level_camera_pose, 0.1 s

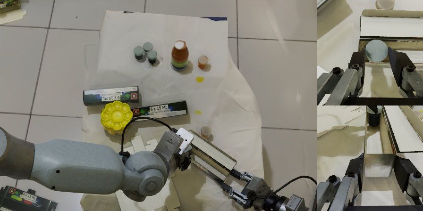R 177 1139 298, -76 33 57, 60 1 80, 36. L 79 1113 370, 36 81 46, 80 -1 -60, 30. Camera 1113, 0 91 41, 100 0 0
R544785324424533557560501580036 L520778343536581546580499440030

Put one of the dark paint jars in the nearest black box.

R544785324424532557560501580033 L519780342536581546580499440015
